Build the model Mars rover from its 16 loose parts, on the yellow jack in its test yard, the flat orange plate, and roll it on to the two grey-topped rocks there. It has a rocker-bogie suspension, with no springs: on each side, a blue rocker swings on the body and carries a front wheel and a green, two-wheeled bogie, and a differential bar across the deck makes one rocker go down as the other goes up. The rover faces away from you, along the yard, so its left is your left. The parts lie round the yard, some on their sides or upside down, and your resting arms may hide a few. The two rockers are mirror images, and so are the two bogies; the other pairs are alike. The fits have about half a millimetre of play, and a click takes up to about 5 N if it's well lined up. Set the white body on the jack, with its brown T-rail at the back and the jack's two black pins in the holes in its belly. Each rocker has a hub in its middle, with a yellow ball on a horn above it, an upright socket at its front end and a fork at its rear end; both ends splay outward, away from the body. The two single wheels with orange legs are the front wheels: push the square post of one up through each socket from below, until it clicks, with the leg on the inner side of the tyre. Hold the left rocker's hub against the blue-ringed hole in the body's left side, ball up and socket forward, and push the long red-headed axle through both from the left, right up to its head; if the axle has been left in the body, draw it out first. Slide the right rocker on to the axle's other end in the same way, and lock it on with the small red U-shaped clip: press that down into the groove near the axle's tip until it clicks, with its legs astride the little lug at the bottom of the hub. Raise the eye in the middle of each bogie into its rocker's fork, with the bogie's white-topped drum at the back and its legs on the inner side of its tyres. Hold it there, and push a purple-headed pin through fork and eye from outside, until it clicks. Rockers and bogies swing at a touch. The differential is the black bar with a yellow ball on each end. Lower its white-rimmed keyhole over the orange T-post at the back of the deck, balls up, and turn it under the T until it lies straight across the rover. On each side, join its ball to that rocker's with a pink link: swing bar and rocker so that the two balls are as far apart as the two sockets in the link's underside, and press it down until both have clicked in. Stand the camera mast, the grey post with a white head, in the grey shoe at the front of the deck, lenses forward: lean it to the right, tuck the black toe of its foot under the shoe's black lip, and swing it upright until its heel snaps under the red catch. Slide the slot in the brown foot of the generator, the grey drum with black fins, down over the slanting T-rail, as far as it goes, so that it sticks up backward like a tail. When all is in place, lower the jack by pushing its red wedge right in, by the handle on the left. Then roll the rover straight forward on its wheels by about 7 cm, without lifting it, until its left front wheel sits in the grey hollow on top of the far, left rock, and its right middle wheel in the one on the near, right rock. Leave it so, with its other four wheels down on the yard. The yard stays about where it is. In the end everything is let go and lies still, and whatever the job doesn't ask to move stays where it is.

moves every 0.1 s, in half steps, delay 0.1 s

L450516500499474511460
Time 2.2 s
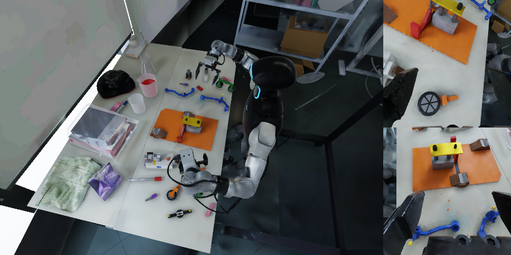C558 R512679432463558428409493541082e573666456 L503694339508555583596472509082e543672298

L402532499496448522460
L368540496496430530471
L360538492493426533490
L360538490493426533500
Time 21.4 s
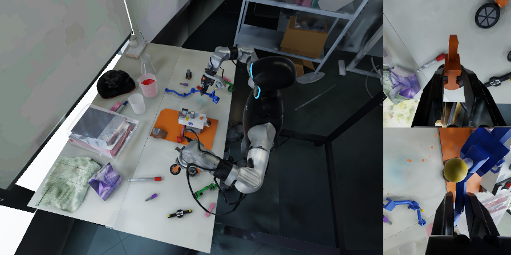C558 R509687417467586460468450419010e563654455 L488686328468593517573536442017e541649297

R442402433424540482491 L535466638532504510490
R444408441425540478491 L537474637527502509490
R447416453428540473491 L534482634525500507490
R451422458427540469491 L533488630523498508490
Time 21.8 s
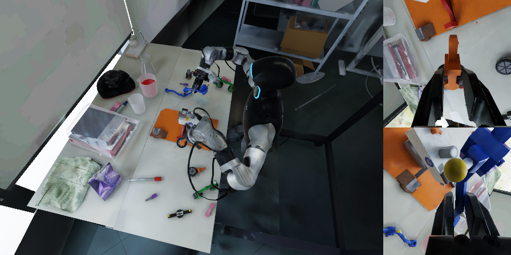C558 R498669406462566435447427457010e557655454 L494679354463585537567552447017e535649300

R452428464428538464491 L517500574513494502490
R455430467431536461491 L502506522502492501490
R461436472434532457491 L492508494498492501490
R466444474434530452491 L494504500
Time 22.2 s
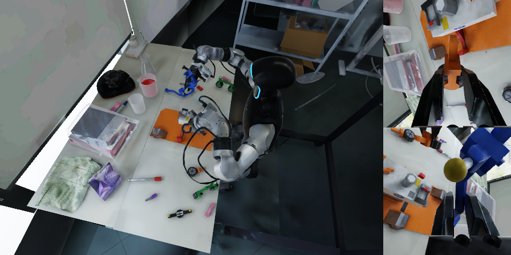C558 R490658400458545421426433502010e552656452 L498678367462582543567557453017e526651307

R475460472437526447491 L494502502
R483470469440522444491 L494502502
R500490465443514439491 L496500499
R513500459445508437491
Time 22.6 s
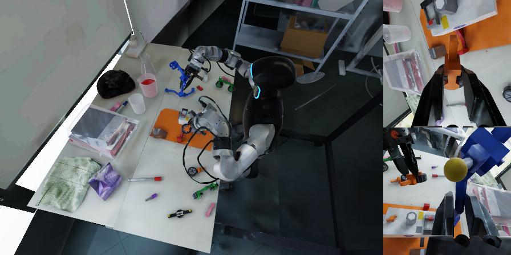C558 R486653395456528415412468534010e548657450 L498678367461582542567557452017e526651307

R532516451448502436491
R549528445452496433491
R564538438456488432491e499558488
R573540434456484433491e501568483
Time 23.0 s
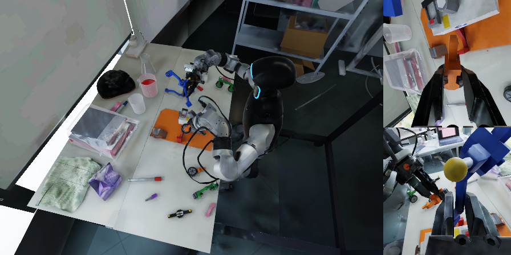C558 R491659388462518409410518541010e547663448 L498678367460582542567557453017e526651307

R552520456472488460491
R527498480487494485491
R508488491
R504492493
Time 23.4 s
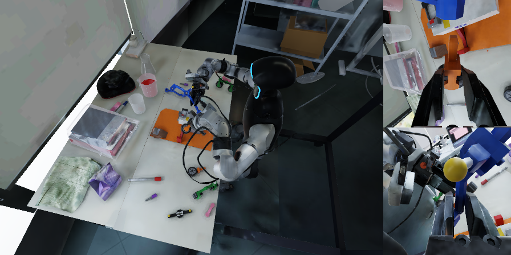C558 R498664382470512405416545532010e548670447 L498678367460582542567557453017e526651307

R505492495
R505492495
R503494495
R501496496
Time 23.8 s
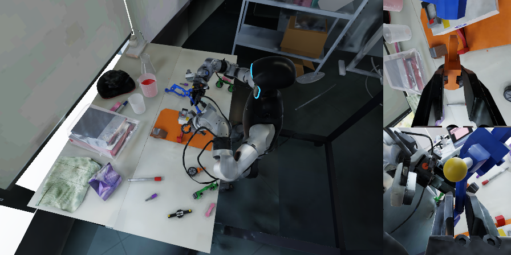C558 R498663381471511405416545531010e548670447 L498678367460582542567557453017e526651307

hold
hold
hold
L500498506
L501496512
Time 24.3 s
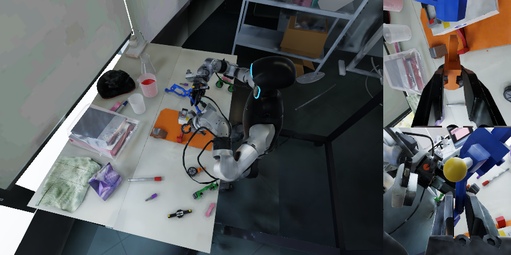C558 R498663381471511405416544531010e547670447 L498678367461582542567557453017e526651307

L501496512
L505496509
L506496507501500502490
L505496505
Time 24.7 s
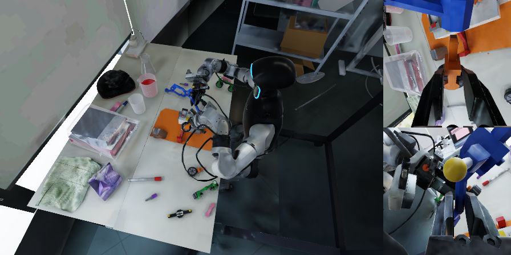C558 R498663381471511405416544531010e547670447 L498678369461582542567557453017e525651309

L503498503
L501496504
L501496504
L501496502
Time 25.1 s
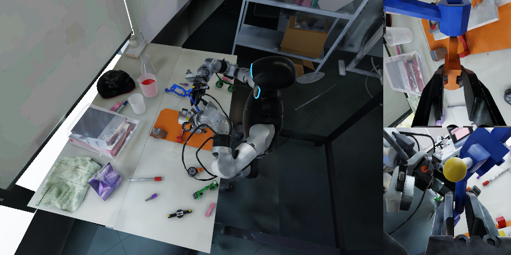C558 R498663381471511405416544531010e547670447 L499678369460581542567557453017e524651309

hold
hold
L503496503
L507496504
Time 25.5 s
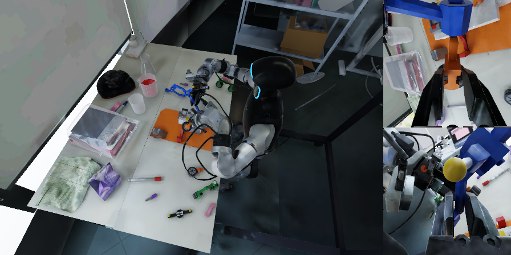C558 R498663381471511405416544531010e547670447 L499677369460581543567558453017e524651309

L508496506
L510498506
L507500504
L507502504
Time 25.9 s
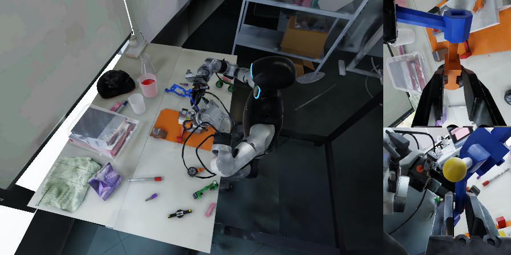C558 R498663381471511405416544531010e547670447 L500676370459581543566558453017e523650311

L510500507
L513496511
L509498508
L509498508
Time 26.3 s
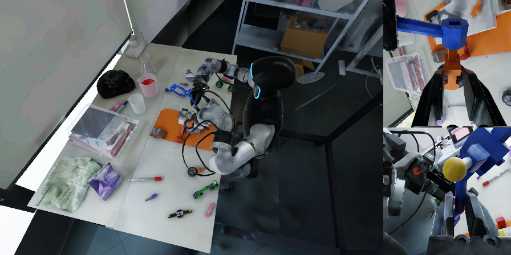C558 R498663381471511405416544531010e547670447 L501676371459581542567558453017e522649312

L512496511
L509498508
L509498508
L510496507e497482511
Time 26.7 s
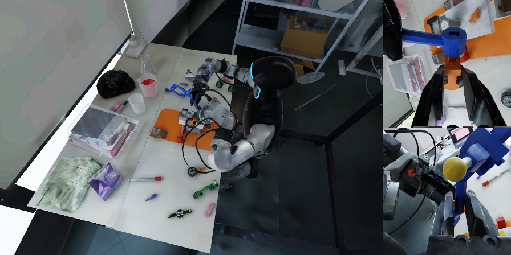C558 R498663381471511405416544531010e547670447 L503675373460581542567558453017e521648314

L508498506e498482509
L505500505
L505500505
L506498507
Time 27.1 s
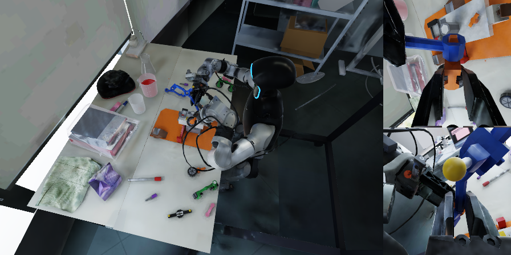C558 R498663381471511405416544531010e547670447 L504674374460581542567558453017e521646315

L506498507
L506498507
L506498507
L508498506
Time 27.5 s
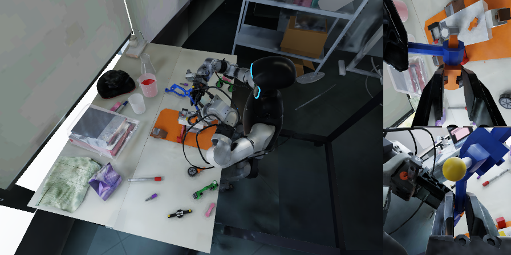C558 R498663381471511405416544531010e547670447 L505674374460581542567558453017e520645317

L509498508
L506498507
L504498507
L502498508
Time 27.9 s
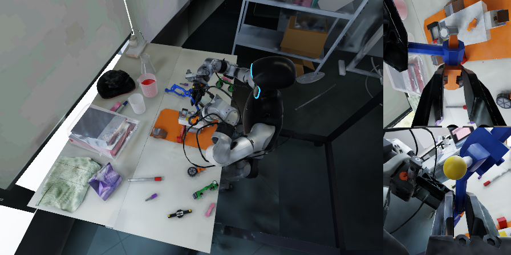C558 R499662381472511405416544530010e547670447 L505674374459581541568557454017e520645318

L502498506
L502498506
L502498508
L502496506
L502498506
R500500500500500500514 L502496506
R500500500500500500513 L502496506
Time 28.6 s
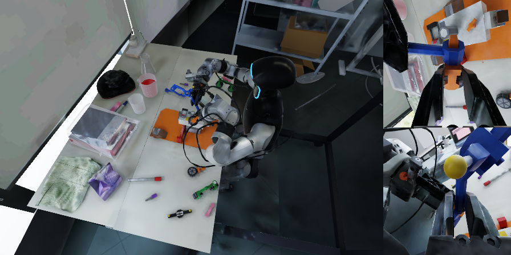C558 R499663381472511405416544530011e547670447 L506674375459582541568557454017e520644318

R505498517500500500509 L501498504
R511496530
R513492538
R507490525
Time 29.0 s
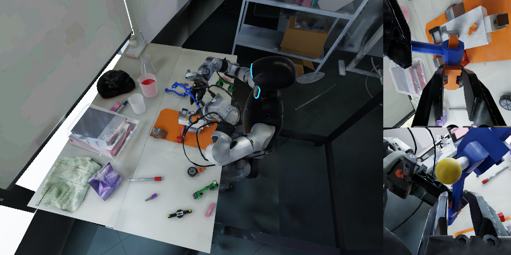C558 R499663384471512405416545531021e549670448 L506673376460581543566558452017e519644318

R506490521
R505492519
R505494524e507504502
R504494522e506506500
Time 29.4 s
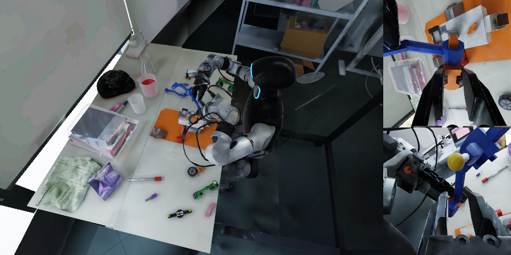C558 R501662387471511405416545530021e551669450 L506673376460581543566558453017e519644318

R502494522
R502494520
R502496520
R502496514
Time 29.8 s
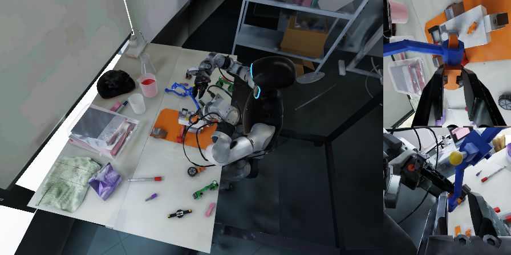C558 R502662390472511405416545530021e552669450 L506674376460581542567558453017e519644318

R501496510
R500496506
R499498504
R499498504
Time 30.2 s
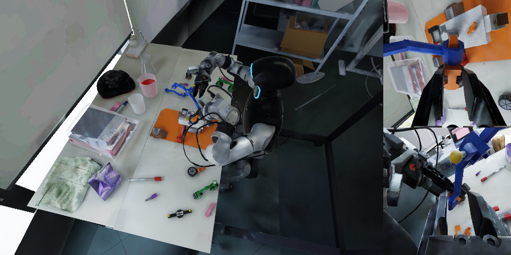C558 R502661391471511405416545530021e553669450 L506674376460581542567558453017e519644318

R499498504
R499498504
hold
hold
hold
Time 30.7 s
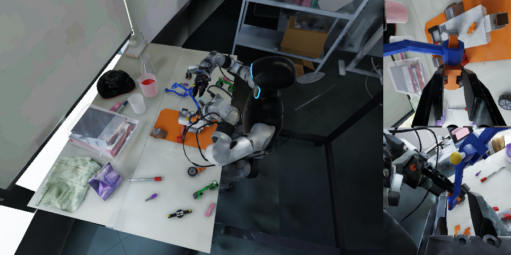C558 R502661392471511405416545531021e554670450 L506674376460581542567558453017e520645318

hold
R518512470474490497511 L451488481511488516490
R537522442449482496511 L399474460521474531490
R552508433429482499506 L364462447528466548490
R553488443426488504500 L364454452527470557490
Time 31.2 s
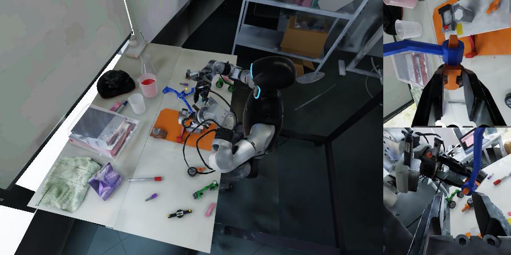C558 R505665386476492403417553516031e556679447 L495673370448574542566566465017e523648312

R552472464426496504500 L364452447523470566490
R550462479426502504500 L365448441518468572490
R546452501427510506500 L384446442512470580490
R542448515427516506500 L401446443505472584490
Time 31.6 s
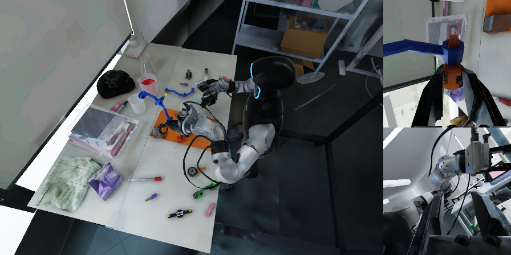C558 R513662381475450417417555491032e566695436 L471669360418545536543589488017e527655306

R538448533429524506500 L431446455496478587490
R537450543430526503500 L450442464490484588490
R529464527455516504500 L481444478486492589490
R521476507481504505500 L504450493482498590490
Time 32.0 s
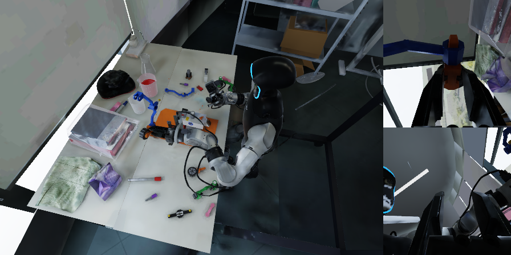C558 R517655388464421450415549484032e578702423 L457663351402501522498599489017e528663306

R514488492495496505500 L537458519478506590490
R512490490497494503500 L557466540475512588490
R512492490497494503500 L585486565474522584490
R512494490496494501500 L602500579473528580490
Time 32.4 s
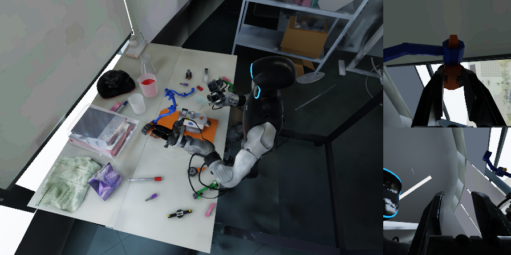C558 R518654389464419454413547484032e579703421 L461659353414456528450584478017e529672308

R510494491 L616516594472532577490
R505496495 L622524598473534572490
L586516567482524547490
L544504531492512523490
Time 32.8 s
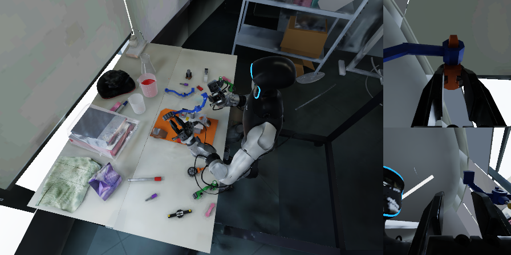C558 R519653387466418454413546481032e579703421 L479662368446432549417551479017e530680313

L517496508500504508490
L510496506
L507494504
L507494504
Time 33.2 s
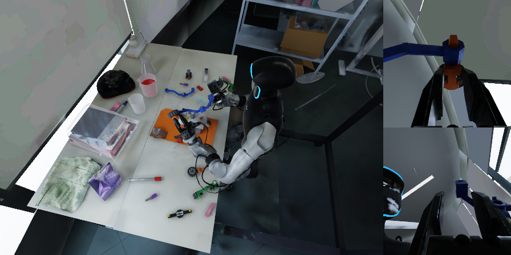C558 R519653387466418454414547481032e579703421 L481663370451430552413545480017e530682314

L505494505
L505496503
L502498501
hold
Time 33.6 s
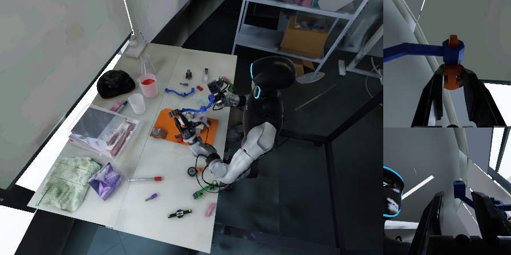C558 R519653387466418454414547481032e579703421 L482662370452429552413545481017e530682314

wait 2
R496492487499508504500
R492484473498512507500
R493486475500512508500
R491480476503506503500
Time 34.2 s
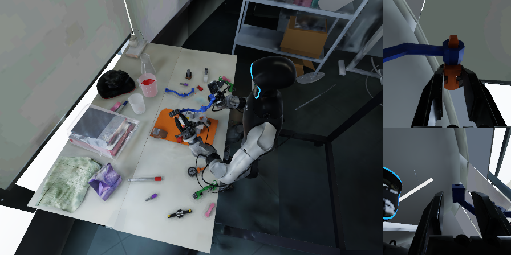C558 R518651386466416457412544484032e578704417 L482662370452429552413545481017e530682314

R487470475
R488466479
R491476482
R495488489
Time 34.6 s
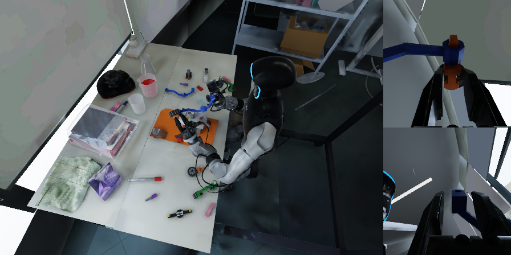C558 R516646382466416457411543487032e574704415 L482662370452429552413545481017e530682314

R498496492
R501500496500498500468
R501500496501498502468
R501500496501498502482
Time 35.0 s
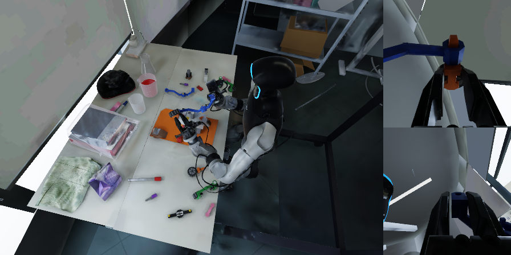C558 R516645381465416458411544487018e572704414 L482662370452429552413545481017e530682314

R499502496500498500483
R499502498500498500483
hold
hold
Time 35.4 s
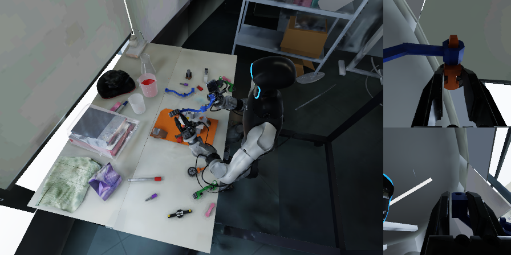C558 R516645381466416458411543486018e572704414 L482662370452429552413545481017e530682314

hold
hold
L500500500500500500514
L500498500500500500513
L505506495500500500510
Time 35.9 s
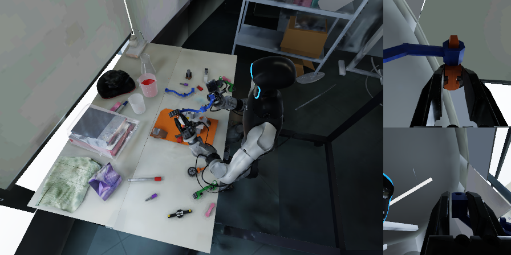C558 R516645381466416457411543486018e572704414 L482662370452429552413545481023e530682314

R501498504 L509514487
L512518484
L506512486
L502510487
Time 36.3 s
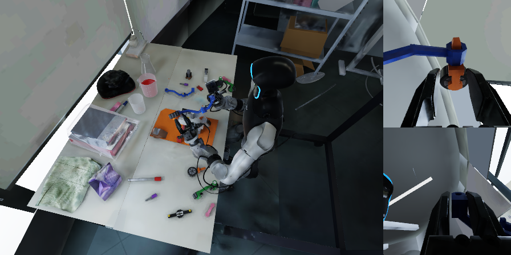C558 R516645381466416457411544485018e572704414 L484664369453429552412545482029e531682313

L504512486
L504516486
L504514486
L506514486
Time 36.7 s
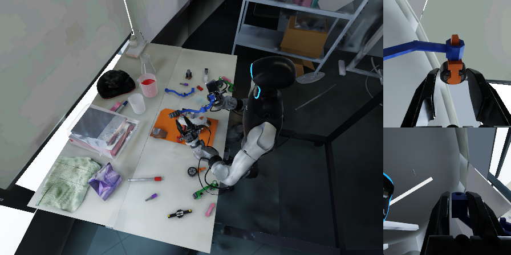C558 R516645381466416457411543486018e572704414 L485665368453429552412545483029e532683313

L502512487
L500508492
L498504494
L498506494
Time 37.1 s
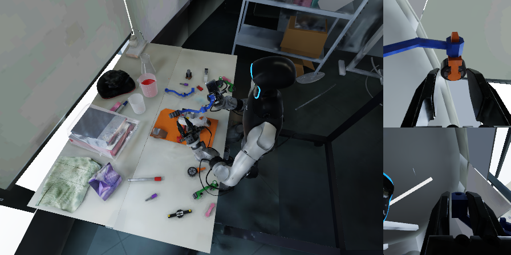C558 R516645381466416457411543486018e572704414 L486666367453428552412544482029e533684312

L498504494
L498506494
L497504497
L498502499
L499502498
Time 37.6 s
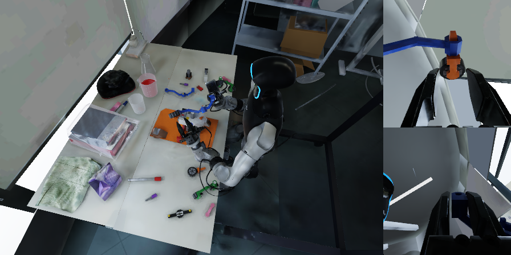C558 R516645381466416457411543486018e572704414 L486667366453429552413545482029e534684311

hold
L485502446517498487506
L468500397535496471506
L459500362549494461500
L458494360556496461500
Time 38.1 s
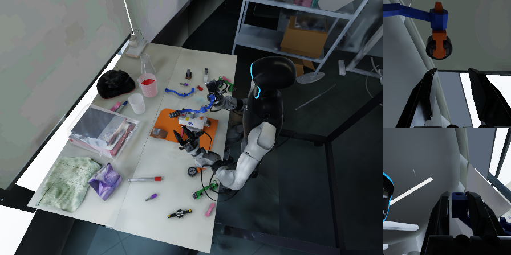C558 R516645381466416457411543486018e572704414 L483669355443430542419557484034e538683307

L457502363561494460500
L458508368567494456500
L462516382570494453500
L465520393572492453500
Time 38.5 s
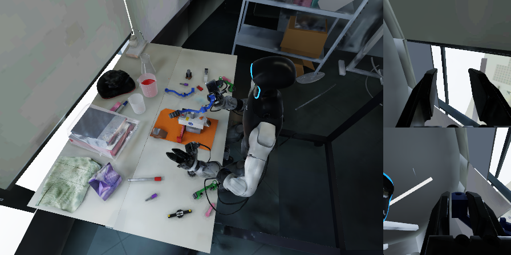C558 R516645381466416457411543486018e572704414 L475671330422439514438579503034e545678300

L468530418572492453500
L470538432570492453500
L474542445567492452500
L478544450567492452500e517498493
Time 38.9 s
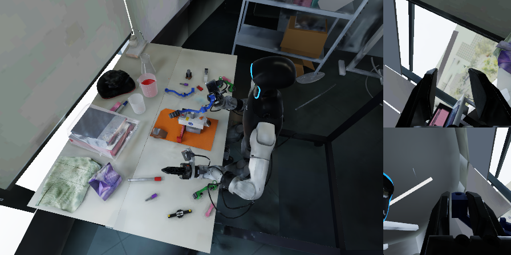C558 R516645381466416457411543486018e572704414 L470678315407465488463586535034e549675296

L479544454567492452500e513500496
L479544456567490452500
L481548468567490452500
L486556479567490452500
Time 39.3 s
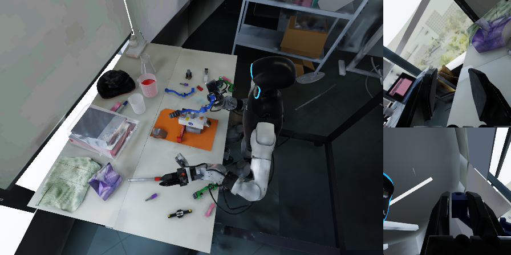C558 R516645381466416457411543486018e572704414 L467688307403503475485573567034e551675296

L489562499565490450500
L493570512567490450500
L500580537566490448500
L507588552566490448500
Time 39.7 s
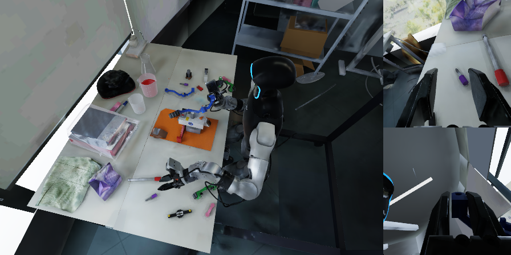C558 R516645381466416457411543486018e572704414 L465698308411541478498543590034e546676298

L513592573566490446500
L514594579564490446500
L511560553540494466500
L508528521518496482500
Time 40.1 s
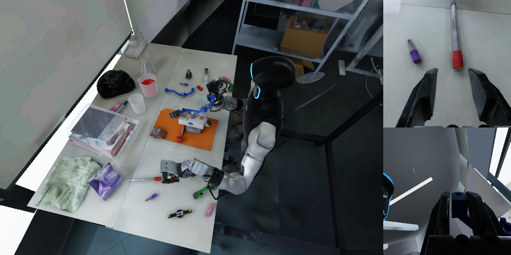C558 R516645381466416457411543486018e572704414 L466713321429570496500506600034e539681304

L505506503
L499500504
L497498505
L497496505
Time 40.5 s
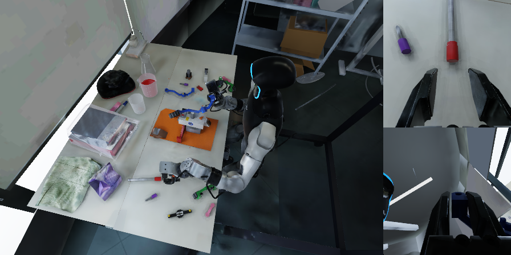C558 R516645381466416457411543486018e572704414 L467716322433574498499502600034e538681305

L499498504
L499498504
hold
hold
